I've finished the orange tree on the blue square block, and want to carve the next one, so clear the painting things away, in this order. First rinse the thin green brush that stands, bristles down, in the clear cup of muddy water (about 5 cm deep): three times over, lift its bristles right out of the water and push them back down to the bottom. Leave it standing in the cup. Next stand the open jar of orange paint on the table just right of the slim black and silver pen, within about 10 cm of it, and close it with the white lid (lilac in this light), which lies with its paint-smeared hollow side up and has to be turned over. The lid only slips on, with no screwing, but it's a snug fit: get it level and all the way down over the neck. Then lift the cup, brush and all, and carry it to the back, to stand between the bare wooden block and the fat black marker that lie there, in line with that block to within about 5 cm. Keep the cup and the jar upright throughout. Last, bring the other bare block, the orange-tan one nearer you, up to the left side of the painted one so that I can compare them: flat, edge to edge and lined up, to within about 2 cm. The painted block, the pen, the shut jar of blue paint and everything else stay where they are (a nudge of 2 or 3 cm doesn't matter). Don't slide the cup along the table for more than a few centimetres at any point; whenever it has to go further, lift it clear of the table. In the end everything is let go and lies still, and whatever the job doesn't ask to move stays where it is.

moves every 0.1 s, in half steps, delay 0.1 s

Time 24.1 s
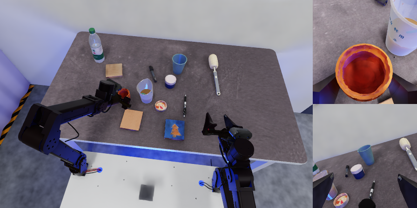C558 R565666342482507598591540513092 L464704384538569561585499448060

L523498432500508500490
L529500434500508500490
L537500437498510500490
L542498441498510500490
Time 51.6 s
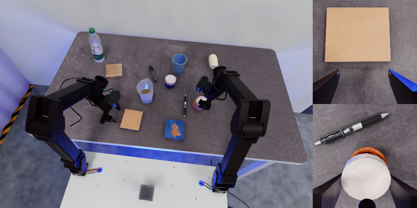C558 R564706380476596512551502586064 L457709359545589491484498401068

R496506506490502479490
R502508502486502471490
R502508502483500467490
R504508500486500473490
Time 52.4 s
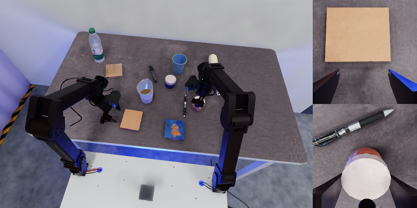C558 R561708382498600499551501586064 L457709359545589491484498401068

R508514499
R506514500
R506512500
R506512500
R506512498
R508512499
R508512499
R506512498
R504506500498500496518
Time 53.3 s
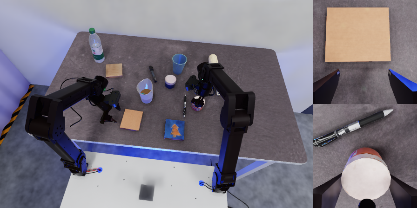C558 R561709382499600500551501586064 L457709359545589491484498401068

R502498500500500496518
R502496500500500496512
R502494502
R502474504
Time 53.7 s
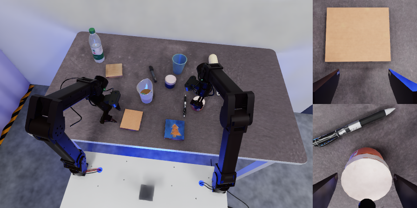C558 R561709381499600498551502586080 L457709359545589491484498401068

R502454504502500498500
R482444499511502507500
R464444497517504517500
R446464498522506526500
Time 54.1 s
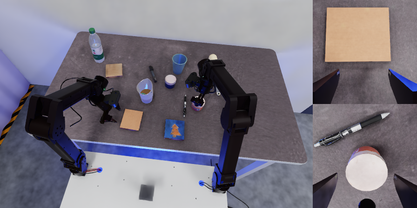C558 R561703382498600501552500586080 L457709359545589491484498401068

R440488503524508530500
R438500505526510530500
R437498511530510530500
R435494513530510532505
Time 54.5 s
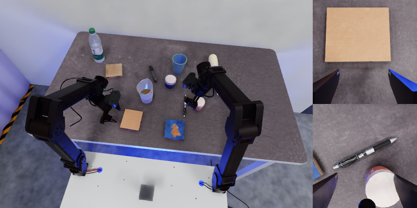C558 R550699380481597514556499583080 L457709359545589491484498401068

R435494513530510532505
R437494513530510532500
R437492513530510532500
R437490515532510532500
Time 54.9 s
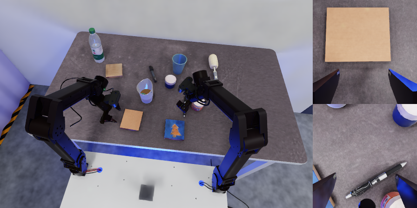C558 R538700379464588531561497579084 L457709359545589491484498401068

R435488515532510532500
R437486515533512534500
R437484515533512534500
R439482515533512534505
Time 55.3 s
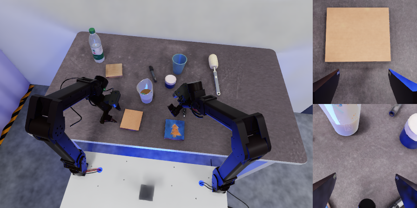C558 R525702378449571549566497575084 L457709359545589491484498401068

R439480517535512533505
R443482516532514532500
R451480516530514528500
R467478517524512522500
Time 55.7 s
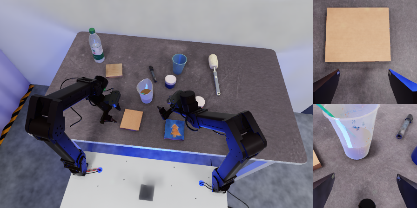C558 R513702378440551561571498571089 L457709359545589491484498401068

R475478514521510518500
R479484512517510517500
R479486510515508515500
R485484509515508513500
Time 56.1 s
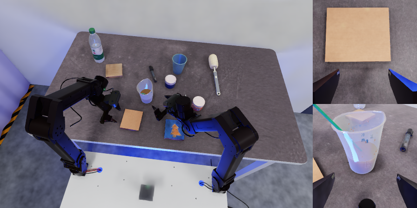C558 R507701379437540567573499569089 L457709359545589491484498401068

R489484509513508511500
R489486509513508509500
R488488507513508509500
R490490507511508509500
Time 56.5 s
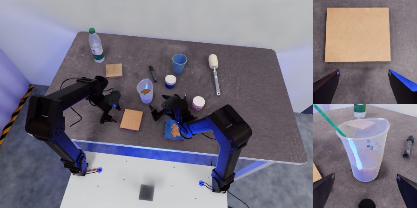C558 R503701379436531571574500567089 L457709359545589491484498401068

R497488508509506507500
R503488508506506504500
R504490506504506502500
R504492506504506502500
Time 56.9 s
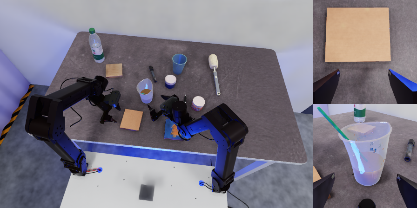C558 R502701379436527572575501566089 L457709359545589491484498401068

R504492506504504502500
R504490506504504502500
R502494506
R502496504
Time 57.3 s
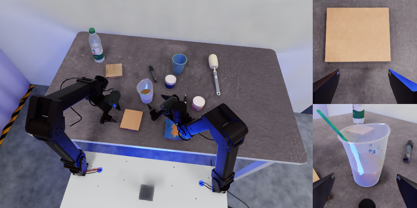C558 R502700379437526573576500565089 L457709359545589491484498401068

hold
hold
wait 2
R489504513
R478508528
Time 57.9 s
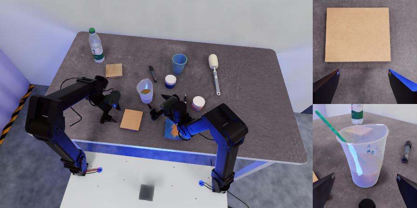C558 R502700380437526574576500565089 L457709359545589491484498401068

R469512538
R463516541
R461520543
R463522541
